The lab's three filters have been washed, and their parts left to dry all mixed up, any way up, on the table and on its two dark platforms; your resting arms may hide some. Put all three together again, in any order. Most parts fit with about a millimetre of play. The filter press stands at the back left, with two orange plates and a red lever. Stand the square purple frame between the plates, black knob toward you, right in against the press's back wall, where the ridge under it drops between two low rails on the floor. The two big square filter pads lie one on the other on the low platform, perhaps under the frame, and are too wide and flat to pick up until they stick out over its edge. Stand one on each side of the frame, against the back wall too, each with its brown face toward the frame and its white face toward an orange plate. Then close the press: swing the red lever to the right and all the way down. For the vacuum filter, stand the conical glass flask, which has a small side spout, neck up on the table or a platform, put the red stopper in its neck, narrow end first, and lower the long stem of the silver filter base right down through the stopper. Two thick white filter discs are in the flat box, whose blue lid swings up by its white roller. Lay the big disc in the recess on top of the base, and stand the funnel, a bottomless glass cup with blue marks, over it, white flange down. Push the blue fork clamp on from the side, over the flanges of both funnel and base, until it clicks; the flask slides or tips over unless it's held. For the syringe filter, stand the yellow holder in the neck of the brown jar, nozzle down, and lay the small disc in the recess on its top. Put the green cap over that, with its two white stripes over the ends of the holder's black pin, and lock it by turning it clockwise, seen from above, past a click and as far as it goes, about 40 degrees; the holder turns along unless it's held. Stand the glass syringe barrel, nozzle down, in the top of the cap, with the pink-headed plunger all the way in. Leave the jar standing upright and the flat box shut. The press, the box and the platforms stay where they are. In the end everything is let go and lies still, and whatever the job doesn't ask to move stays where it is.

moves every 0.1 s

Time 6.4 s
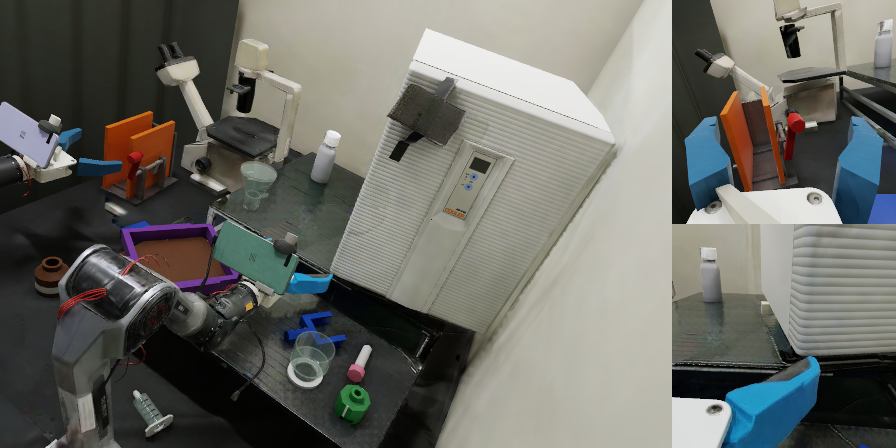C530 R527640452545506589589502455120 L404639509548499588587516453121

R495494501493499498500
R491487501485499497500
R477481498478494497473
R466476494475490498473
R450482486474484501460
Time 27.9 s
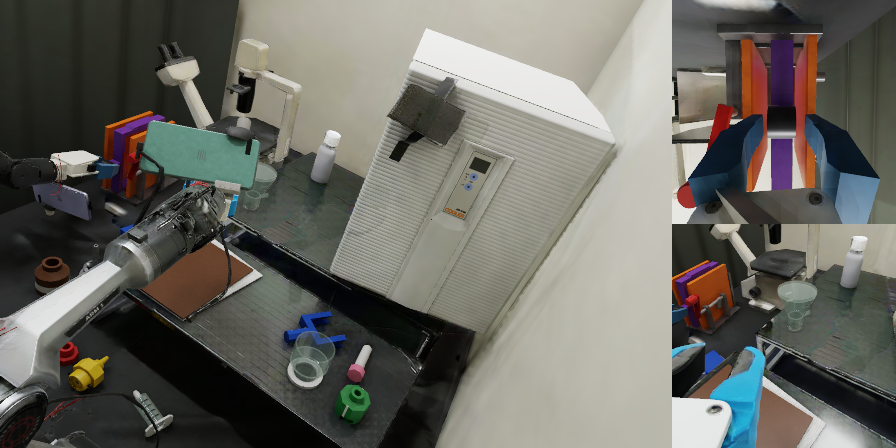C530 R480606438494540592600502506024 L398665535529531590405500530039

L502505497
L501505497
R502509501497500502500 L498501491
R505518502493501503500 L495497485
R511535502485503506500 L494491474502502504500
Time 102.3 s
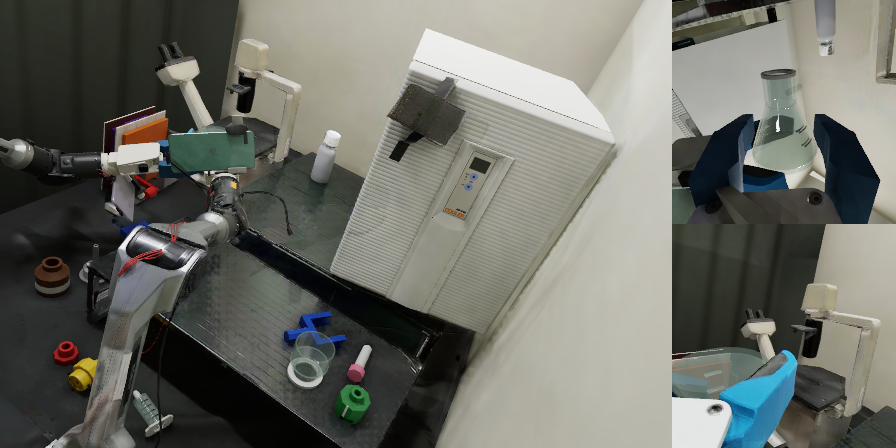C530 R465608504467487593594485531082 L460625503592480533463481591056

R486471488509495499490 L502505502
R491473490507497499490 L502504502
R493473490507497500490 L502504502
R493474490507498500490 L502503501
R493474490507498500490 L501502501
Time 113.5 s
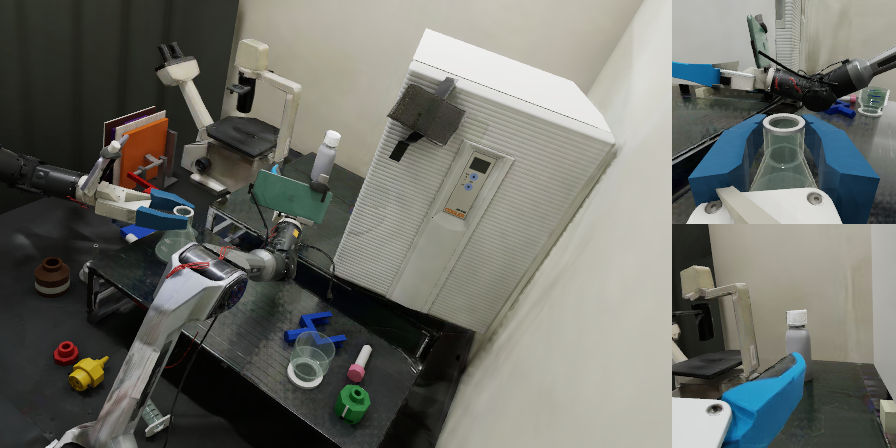C530 R518622507501482598599513501097 L469630450600498500500500400032

L500504499
L500504500
L500503500
L500503500
L500503500
L500503500
L500503500
L500503500
L500502500
L500502500
L500502500
L500502500
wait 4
L500500500
L501499501
L501500501
hold
L501500500501500500519
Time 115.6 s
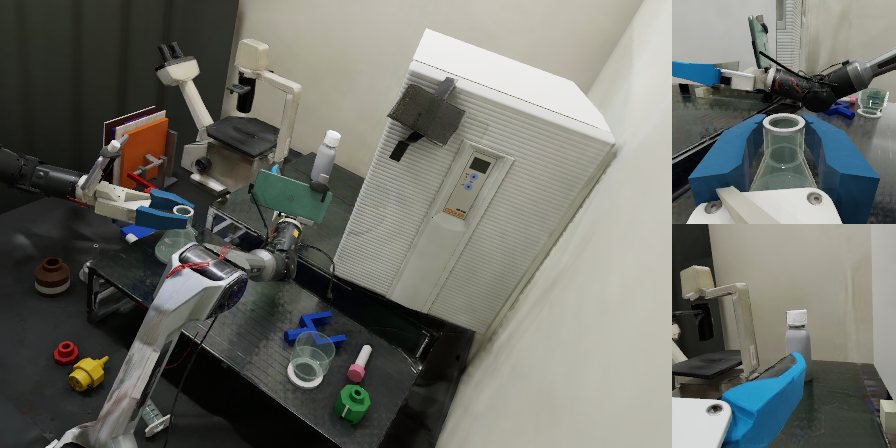C530 R518622507501482598599513501097 L469630450600498500500499400033

L501500500501500500519
L501500500501500500516
L500497500
L500496500
L500496501
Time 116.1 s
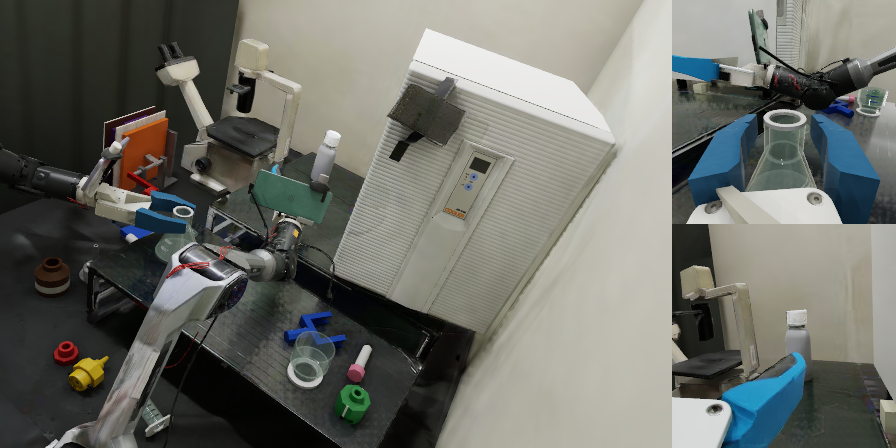C530 R518622507501482598599513501097 L469631450600499499499497400050

L500496501
L500497500
L500497500
L491497501
L482498501
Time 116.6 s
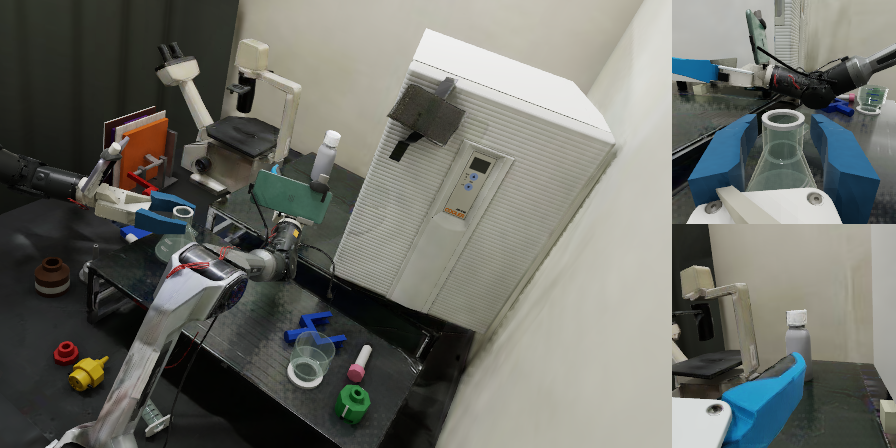C530 R518622507501482598599513501097 L469631449600499499499499400050

L467502497500500501500
L456505493499500502500
L450515480497501504500
L448523469495501506500
L445527465495500508505
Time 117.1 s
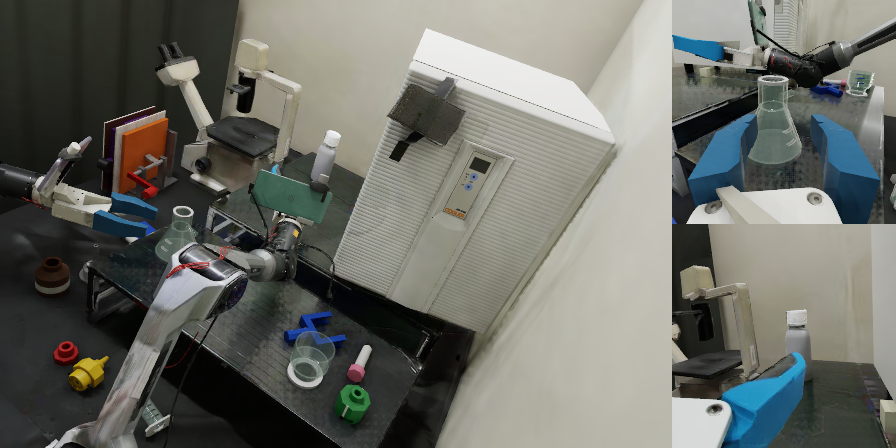C530 R518622507501482598599513501097 L450637444600505501501496400051

L443527465496499508505
L441527469497497510507
L441529473498495511506
L452540470498497514505
L462550466498499516500
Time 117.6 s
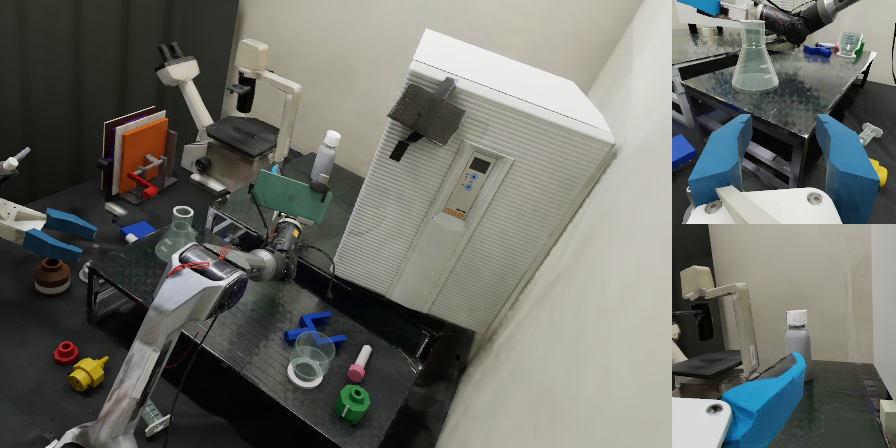C530 R518622507501482598599513501097 L427649432598521506507495400061

L478556460499505516500
L489559458500509517500
L496560457502513517500
L499559454504516516500
L501554457504516514500
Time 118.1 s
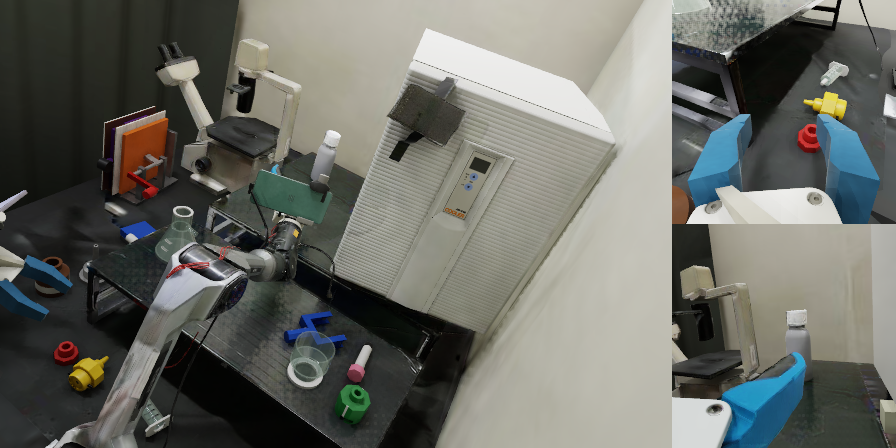C530 R518622507501482598599513501097 L424671412591541490490498401061

L501550462503514513500
L509537477502508508500
L516527489501502505500
L513516498
L506509502
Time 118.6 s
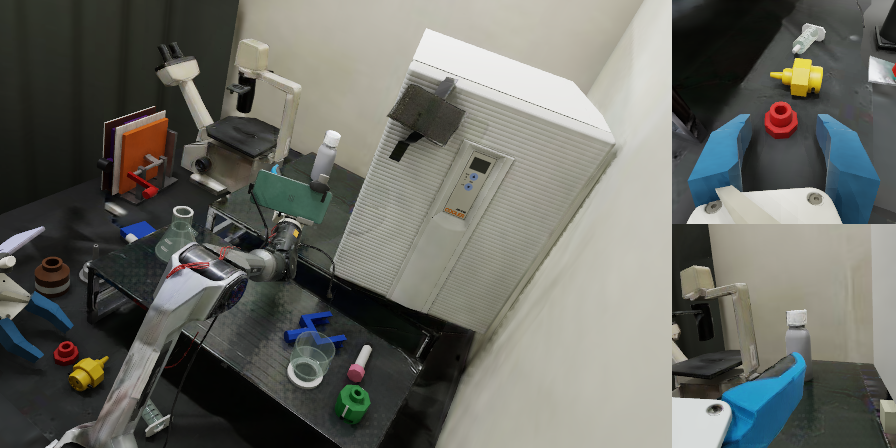C530 R518622507501482598599513501097 L428683404585549482479500402061

L501505503
L499505501
L499505501
L499504501
L499503501
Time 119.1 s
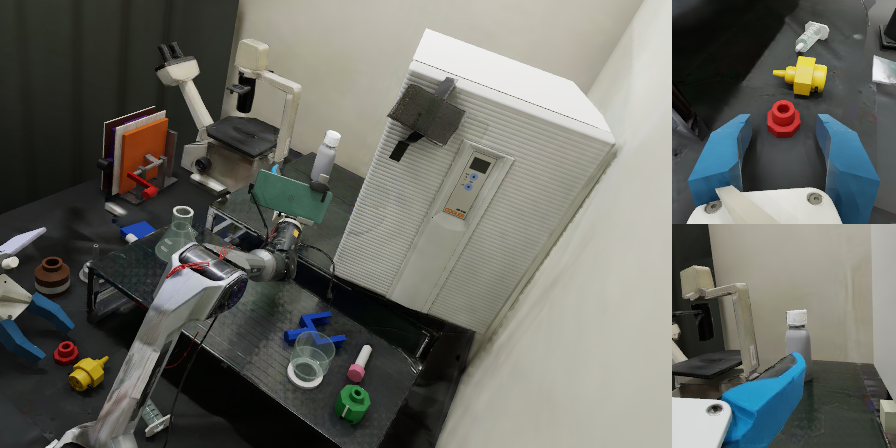C530 R518622507501482598599513501097 L428684404585550483480500402061

L499502500
hold
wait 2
L506504499
L512508498
L515509499
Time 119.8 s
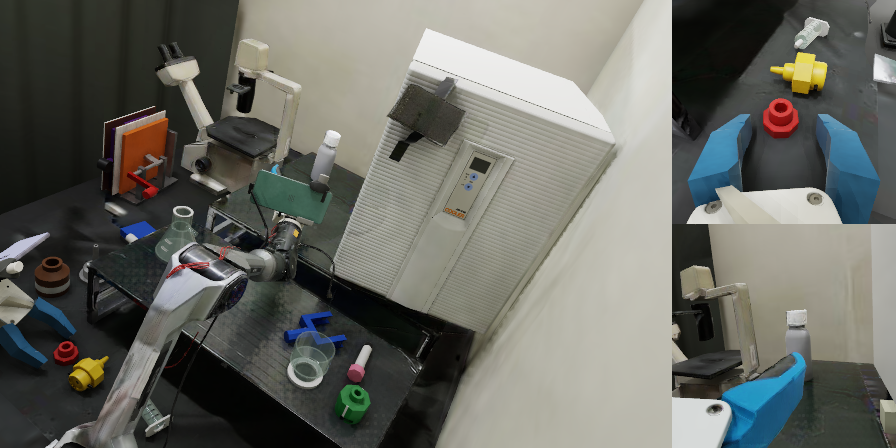C530 R518622507501482598599513501097 L430686403584551482481497402061

L515506501
L513502503
L511500503
L508498503
L506497503
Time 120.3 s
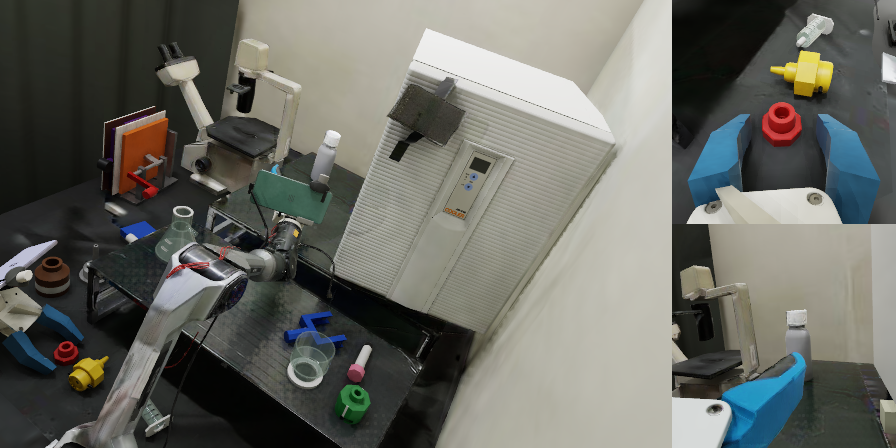C530 R518622507501482598599513501097 L433689403584551482481498402061

L504497503
L503497503
L503497503
L503497502
L502498502
L501498501500500499460
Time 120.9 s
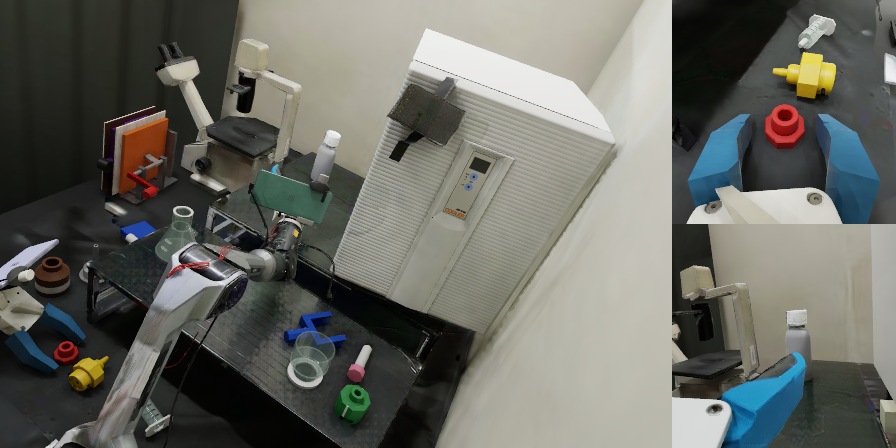C530 R518622507501482598599513501097 L434688403584551483481498402054

L501498500500500499460
L501498500500500499460
L501498500500500499466
L501498500500500499466
L501499500500500499466
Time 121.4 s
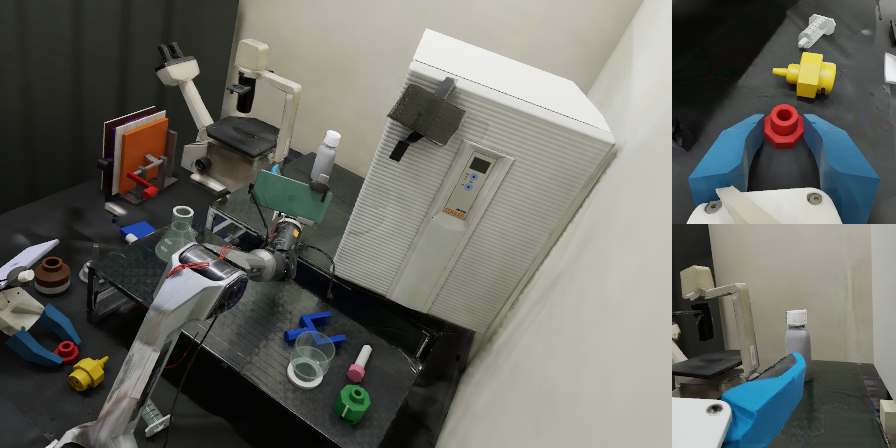C530 R518622507501482598599513501097 L434688403584551483481499402035

L501489499
L501480499
L506463501495497496490
L511452502491495492490
R494494499497503505500 L517440505486492487490
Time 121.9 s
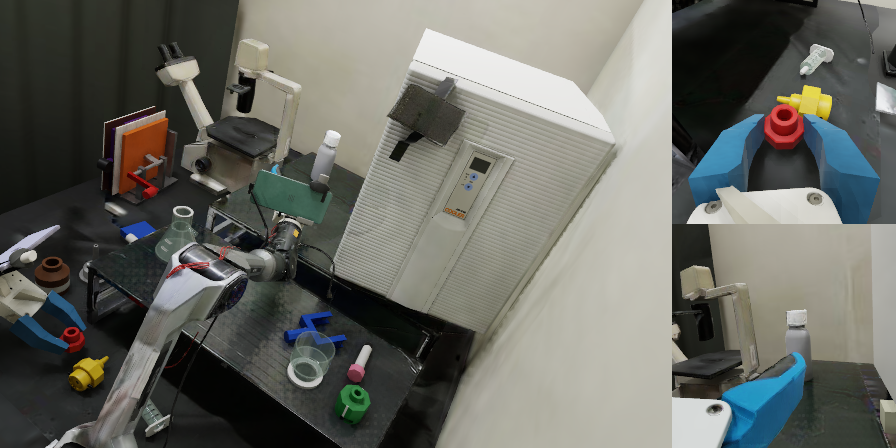C530 R518622507502483598599514501097 L437677404588545483484494401035

R489488498494505510500 L521431507482490482490
R477482491489507517500 L521424510480489478490
R462478485487507523500 L520420515479488477490
R454477474485505527480 L517419523479487476490
R451477467484503529480 L513419529479487476490
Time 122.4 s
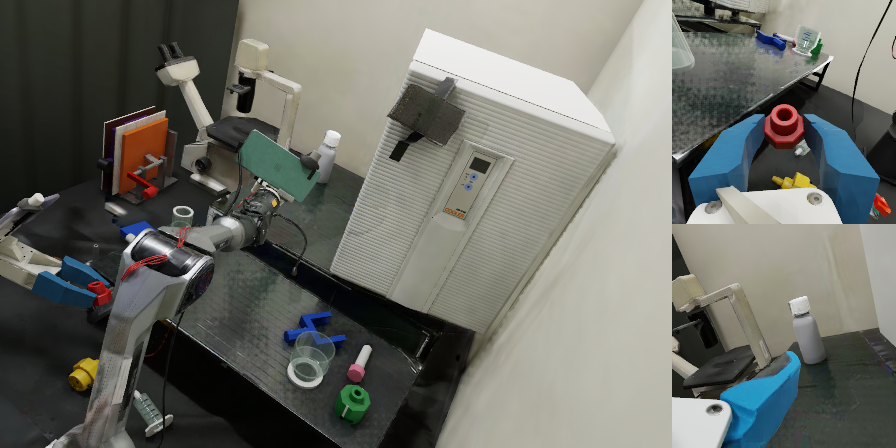C530 R506612501513500599591539488083 L445650410598515491495470405035

R460476461487501533475 L509424538480486477490
R471475459489500536484 L507428545480484478490
R470487461490498542488 L505439556480482481490
R464498463491495545494 L503449564480480483490
R450504465492490546500 L502458569479480484490
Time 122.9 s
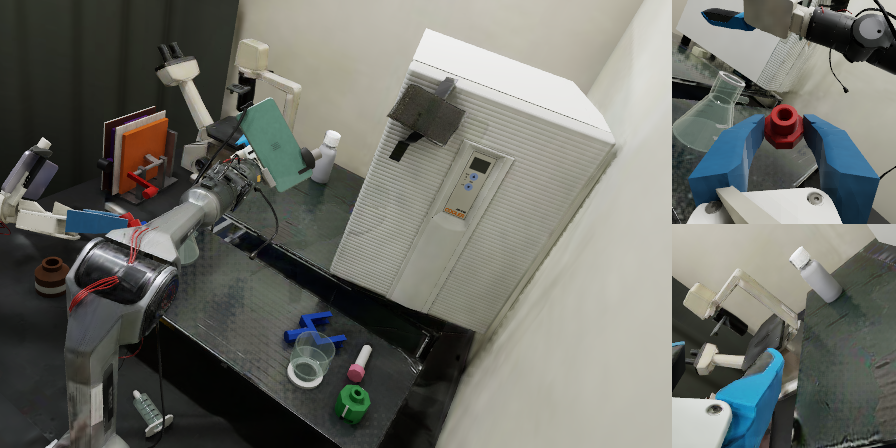C530 R493603486507520598558579479058 L449625431598488515507446416035

R441507466492487546500 L502466572478481486490
R434504467493485544500 L500467572478483485490
R431499467494484542500 L497464570479484484490
R432490466495484539500 L493459566480486481490
R434482466496483538500 L490455564481487479490
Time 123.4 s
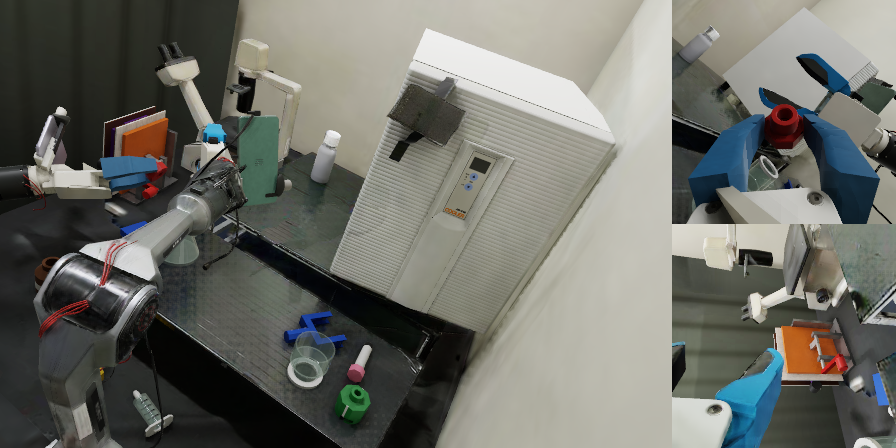C530 R468601473475523594509597479058 L449610459587476543510423437035

R442479471498485533500 L488456555484490479490
R449479476499486528500 L486459547487492480490
R464488493499491518500 L487467534490495483490
R473497507499494510500 L489472525493496486490
R484502509499497504500 L492480513496498490490
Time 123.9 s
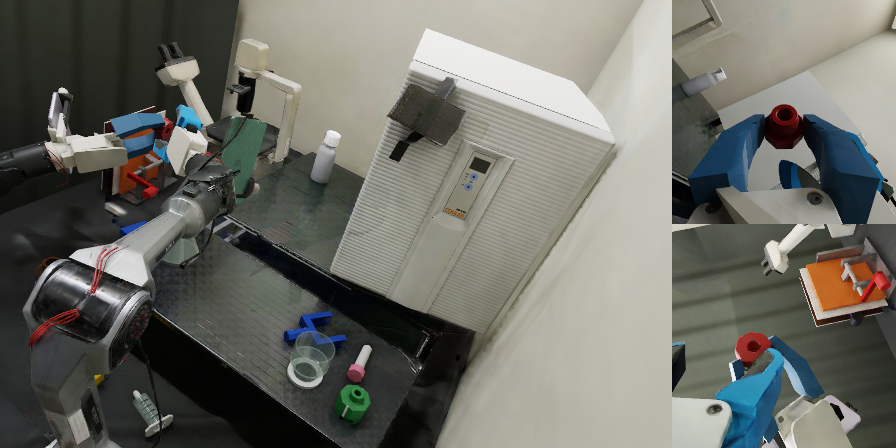C530 R453595468458514590484596478058 L445598477575466557498413450035

R492504507 L495486506498499494490
R498502503 L497491501499501496490
L498493499500501497490
L499493499
L499493498
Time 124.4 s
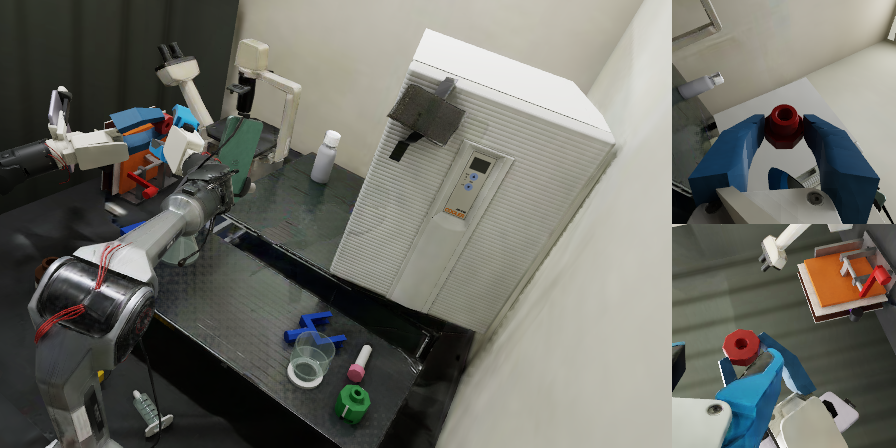C530 R451595469457514589484596478058 L444597478574464557496413451035

L499494498
L500496498
L499497499
L499498500
hold
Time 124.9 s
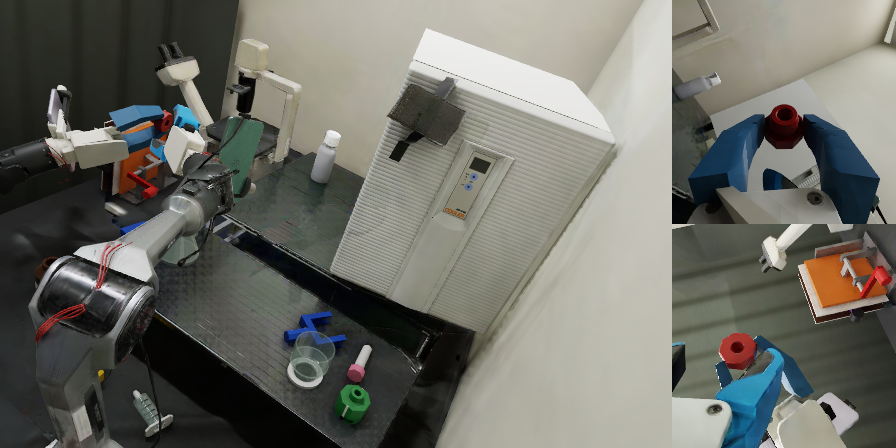C530 R452595470458513590483596478058 L444596478573463557494413451035

hold
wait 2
R497501506
R494502513
R493502517499500500500
R493502517
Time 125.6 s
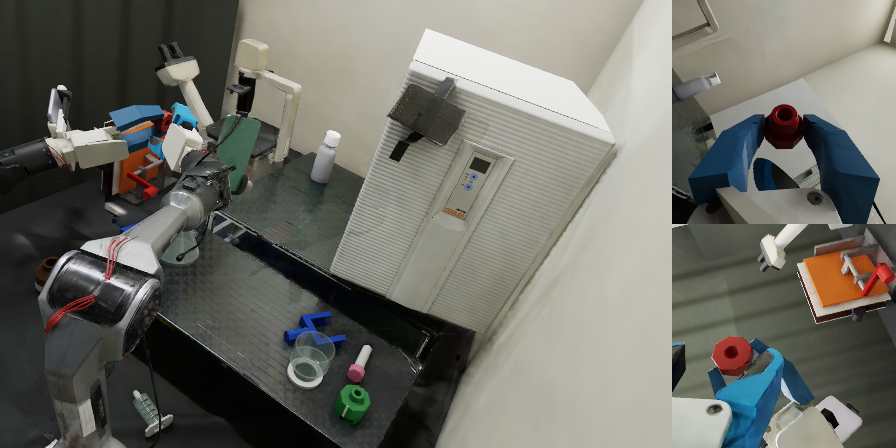C530 R449596474457514589482596477058 L444596478573463557494413451035

R495502514
R496502512
R498501509
R499501507
R500500504
